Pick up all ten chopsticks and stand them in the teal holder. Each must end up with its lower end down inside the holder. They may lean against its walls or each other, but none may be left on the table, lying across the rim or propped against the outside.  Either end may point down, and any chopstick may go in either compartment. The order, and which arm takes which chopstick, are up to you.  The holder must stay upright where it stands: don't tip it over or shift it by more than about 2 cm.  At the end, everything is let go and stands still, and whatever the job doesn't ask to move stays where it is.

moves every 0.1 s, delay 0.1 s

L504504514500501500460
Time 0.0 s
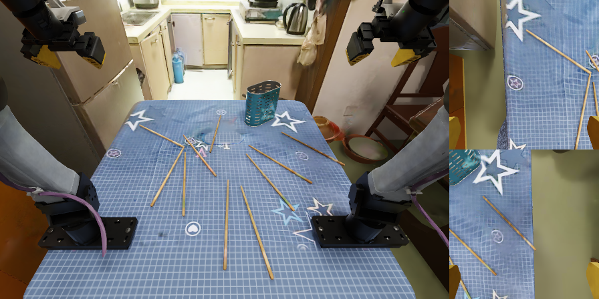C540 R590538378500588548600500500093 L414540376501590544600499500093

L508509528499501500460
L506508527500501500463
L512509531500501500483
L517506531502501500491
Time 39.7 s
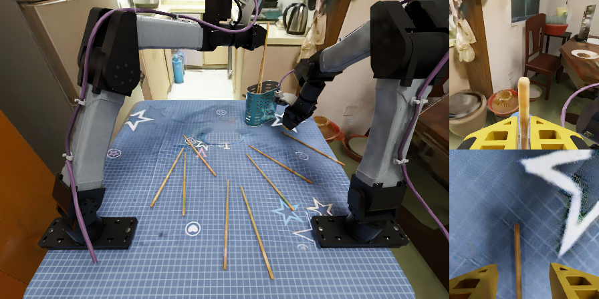C540 R562606407487597523573494568035 L535535431583511555556498417005

R497526500493500499500 L497537512496500499497
R497524499494500499500 L496538513496500499497
R498522499494500499500 L495532513497500499497
R499523496494500499500 L495533513496500499497
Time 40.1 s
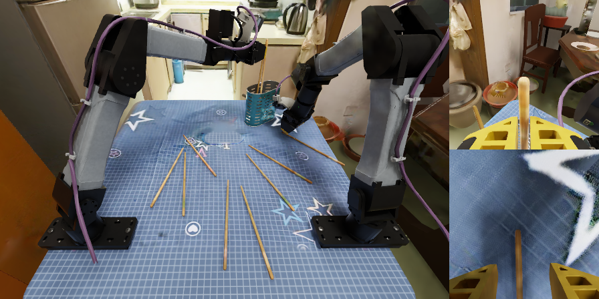C540 R562610407488597519573496568035 L535547433583516554556493417005

R499524495493500499500 L495535513496500499497
R499525494493500499500 L495531512497500499497
R499526494493500499500 L495529511
R500527492492500499500 L495517509499500499517
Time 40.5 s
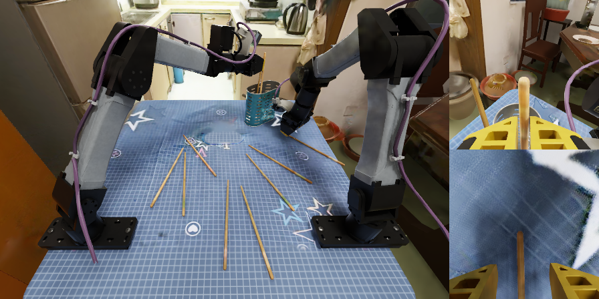C540 R562613407488598517573497569035 L536558434583519553555489417005

R502527490492500499500 L494507507500500498517
R502522492493500499464 L494500506501500498512
R502517493495501499464 L494499506
R502516493495501499486 L490489498500498499500
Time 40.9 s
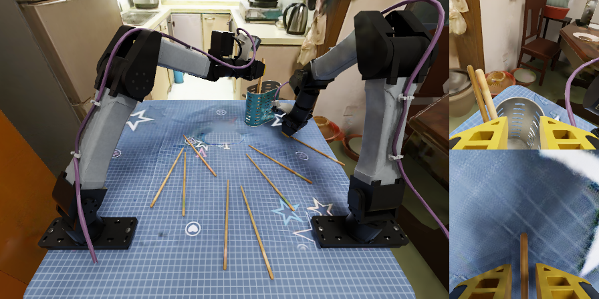C540 R562614406488598515573499569009 L536560435583519553555488417020

R503516493496501499500 L487477490499496499500
R503516493496500499500 L487473489499495499500
R502515493496500499500 L486468482495493500500
R502514494496500499498 L485471477489490501500
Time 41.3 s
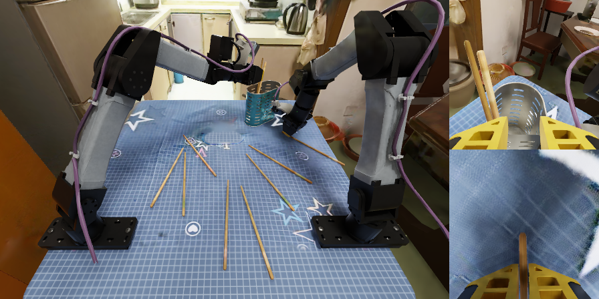C540 R562614406488598515573499569003 L534564433582523553556485419020

R502499494498501500498 L485485475485489503500
R502484495500502502498 L486496477483489504500
R502470496501503504498 L484505482483488505500
R502470497502503504498 L484505489486490505500
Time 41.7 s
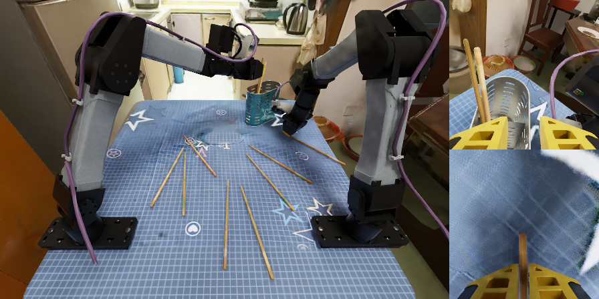C540 R562612406487598515573499569003 L532560426578531555562477425020

R501467505506504506498 L481503490487489505517
R500467511508505508498 L479500489487489505517
R499466515510505510498 L478498487487488504508
R499461520512506512498 L473498488487487504500
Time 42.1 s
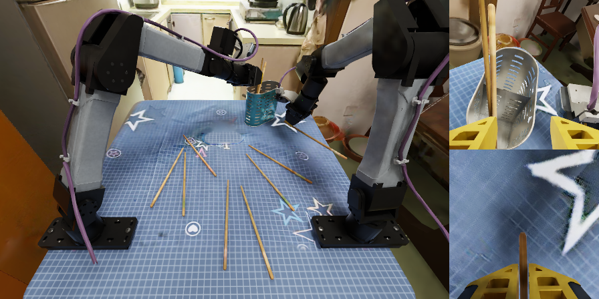C540 R561602407482596522574498567003 L529567423571543556569469435036

R498459524514506513498 L469500489486485505500
R498464522513505512498 L470500491487486505500
R497463526515505513498 L466502493487485505500
R497459530518505514498 L462504494487485506500
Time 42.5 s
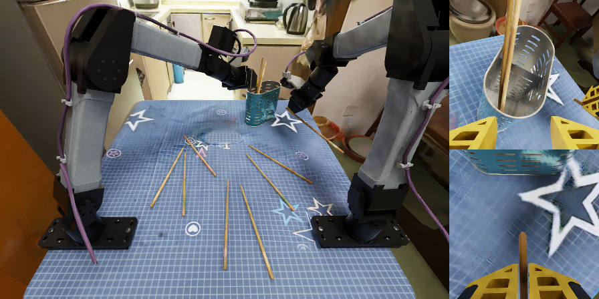C540 R561591411473591532576500564003 L524570421563553556577464447036

R498460532518505513498 L461504494488485506500
R499455534520504513498 L460503494487485506500
R499451535521504514498 L457503494487484506500
R499453533520503513498 L457502495488484505500
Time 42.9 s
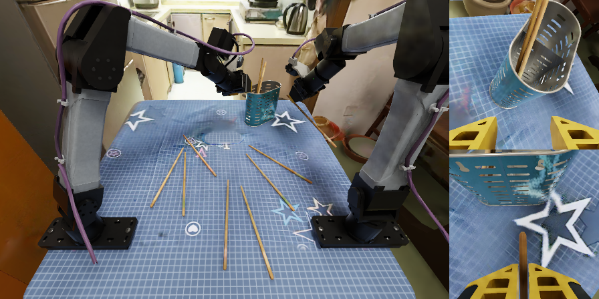C540 R560581416465582545579500562003 L518575418555563555583461461036

R499449533521503513498 L456503494488484506500
R499447533522502513498 L456504492488484506500
R500447532522502513498 L457504492488485506500
R501443532522502513498 L456504490488485506500
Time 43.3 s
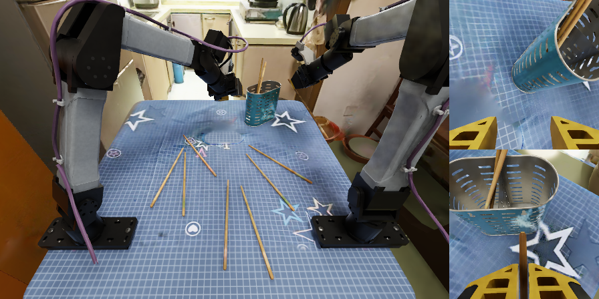C540 R560570422457571556580501560003 L509580417546572552589461476036

R501440531523501513498 L455504490487485507500
R500439530523501513498 L455504489488485507500
R500438531523500514498 L453505487487484507500
R500438532523499515498 L451505484486483507500
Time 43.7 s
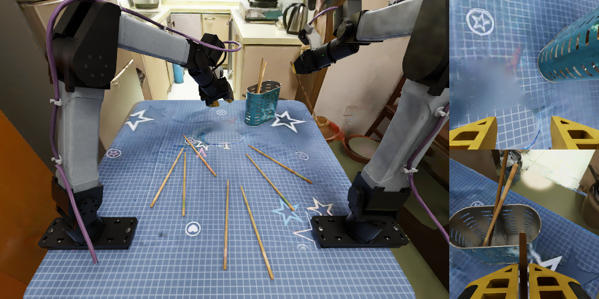C540 R560556429450554567581501559003 L500586415536581547593463494036

R501445529521499513498 L455503485487485507500
R501450532520498514498 L453504482486484508500
R500454534518497515498 L450507479484483509500
R500465531515497512498 L457503481487486508500
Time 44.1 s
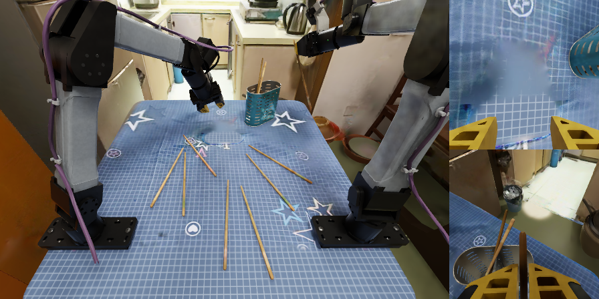C540 R559542435444538574580501560003 L492590412528587540594466509036

R499467529514497513498 L457505480487485508500
R498466527513496513498 L457508478486485509500
R498464527514496513498 L458508477486486509500
R492461526515495513498 L457509476485486509500
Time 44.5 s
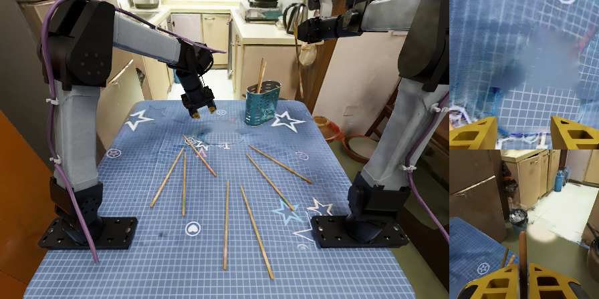C540 R557530441437520575577504564003 L483594408519593531593472525036

R486461523515493514498 L457511474483486510500
R482463522514492514498 L458512472483486510500
R478466521513491515498 L457519468480486511500
R473470520512489515498 L456526464477485512500
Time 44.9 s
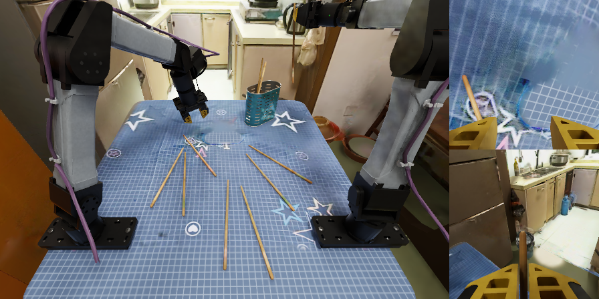C540 R554520445432506573573505568003 L477597405514596524590478537036

R479480517509492512498 L461525466479488512500
R482490515507493511498 L465527466479489511500
R484498513506494510498 L467526465480490511500
R487509513504496508498 L474523475485492508500
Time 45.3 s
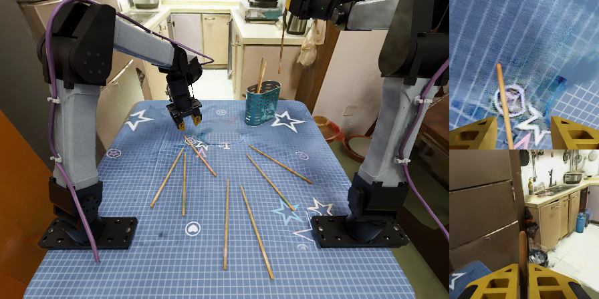C540 R548513448426494567566509574003 L470602400508599513587487548036

R491518513502498506498 L479519483489494506500
R495522512500499504498 L484515490493495505500
R498525511499500503498 L486512492495496504500
R500524512498501502498 L489506494496497503500
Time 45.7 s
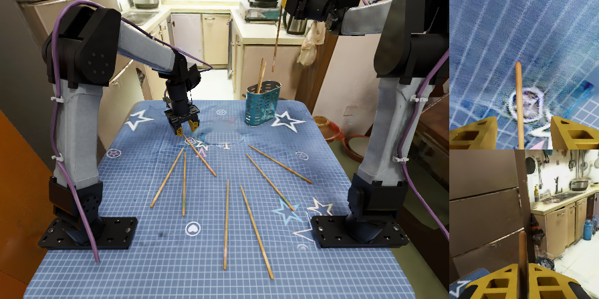C540 R545513448424489564563510577003 L468606398505600507585492553036

R501522512497501502498 L490502495497498503500
R502519511497502502498 L491498497498499502500
R503518511497502501498 L492496497499499502500
R504517511496503501498 L494494498499500501500
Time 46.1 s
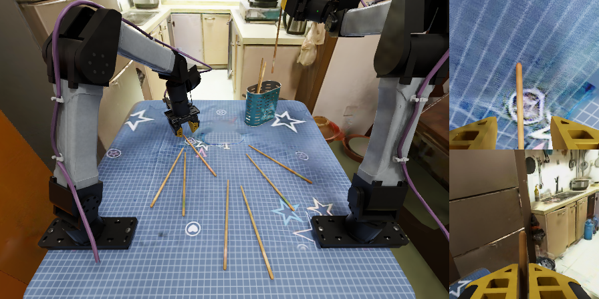C540 R545513448424489564563510577003 L468607398506600508584491553036

R505516511496503501498 L494491499500500501500
R504516510496503501498 L494491498
R503514510497503501498 L494491498
R503513510498502501498 L494491497
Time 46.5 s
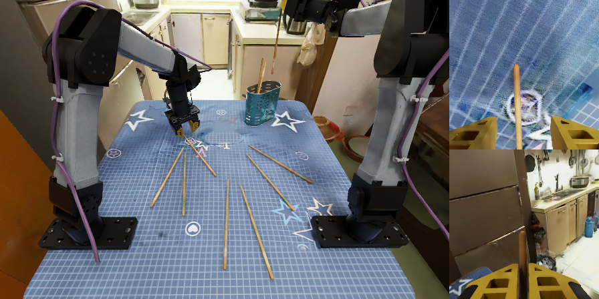C540 R545514448424490564563512576003 L468607399506599508584491553036

R503512510498503501498 L494491497
R503512509498503501498 L494491497
R503512509498502501498 L494491497
R503511509499503501498 L494491497
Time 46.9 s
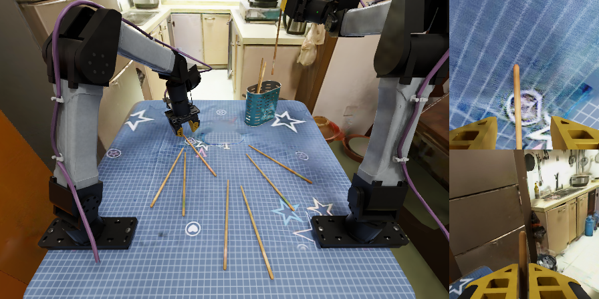C540 R545515449424490565563513576003 L468607399506599508584491553036

R503511509 L494491498
R503511509 L495492499
R503511509 L495492499
R503511509 L495492499
R503511509 L495492499
R504511509 L495492499
R503511509 L495492499
R503511509 L496494499
R503511509 L497496499
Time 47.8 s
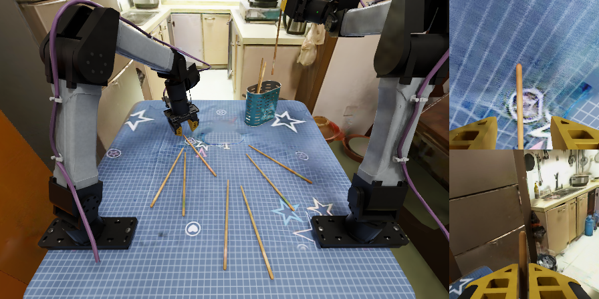C540 R545515449424490565564513576003 L468605399506599509584490554036

R503511509 L498498499
R503510509 L498499499
R503511509 L498499499
R503511509 L499499500
R502511508 L499499500
R502511508 L499499500
R502511509 L498499500
R503511509 L498499500
R503510508
R503511509
R501522511501502501498
R499534514502502501498
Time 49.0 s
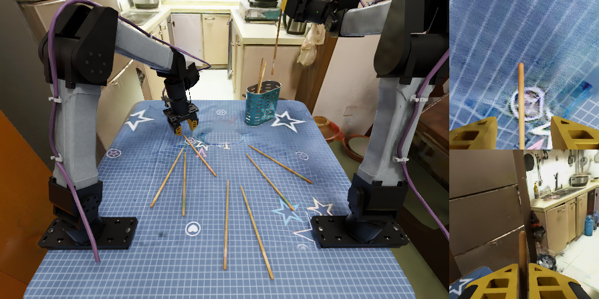C540 R545515449424490565564512576003 L467605398506600508584491554036

R499548514
R500556513501503501498
R500547509501503501498
R500541506503503502498
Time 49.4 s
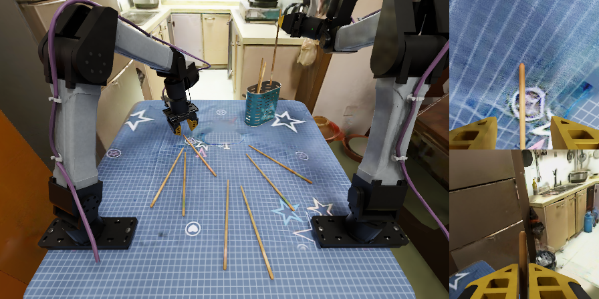C540 R545528450425492566564514575003 L467605398505600508584491554036

R499538504504502502498
R499536503504502502498
R499542503502502502498 L501507503499500500500
R499545502502502502498 L500516506497499501500
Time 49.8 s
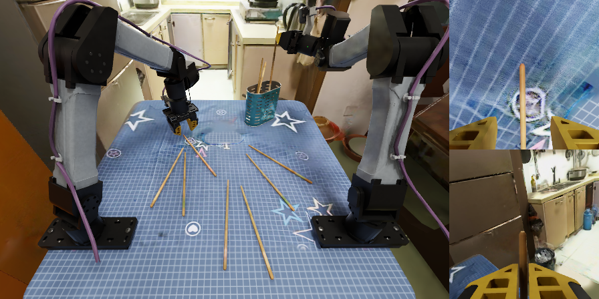C540 R545539450425491566565514575003 L467605398505600508584491553036

R499539502503502501498 L500519507496499501500
R499540501502502501498 L499528503494499502500
R500540500503502501498 L497536497491499504500
R500537499503502501498 L497538493490500504500
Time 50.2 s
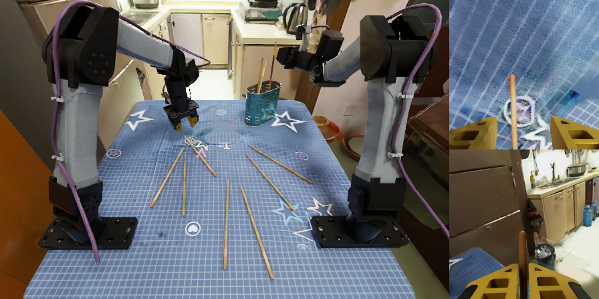C540 R545551450426491566565515575003 L467605402506599510583490554036

R499535500503502501498 L498534494491500504500
R499523500503502501518 L498531493492500503500
R499512501503502501518 L497529493493500503500
R499506501503502501513 L497530491492500503500
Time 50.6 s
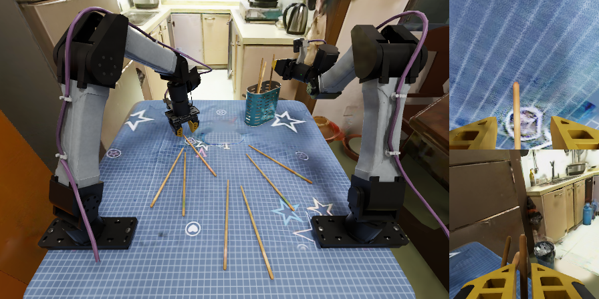C540 R545559449426490566565514575020 L467610401504600505584494554036

R500507501 L497531491492500503500
R506496498498504502500 L497531489492500503500
R513484494496505502500 L497530488492500503500
R514482493496506502500 L498528488492500503500
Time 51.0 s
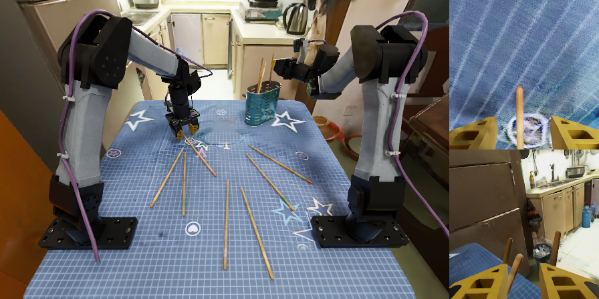C540 R545559449426490567565514574020 L467612401503600503584496555036

R503467489495507502500 L498525488493500503464
R495462488494508503500 L499523489494500502464
R491470489492507503500 L499521489494500502487
R482478486488508504500 L499520489494500502500
